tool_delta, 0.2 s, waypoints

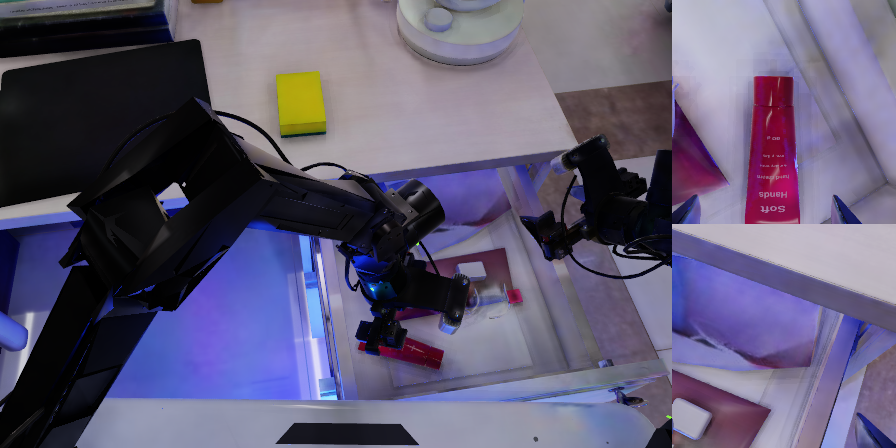R 297 623 386, -39 68 61, 85 1 53, 86. L 89 697 244, 30 93 -22, -33 -11 -94, 60. Camera 616, 0 87 50, 100 0 0

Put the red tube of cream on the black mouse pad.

R501500500500500499501 L500499510500500500499
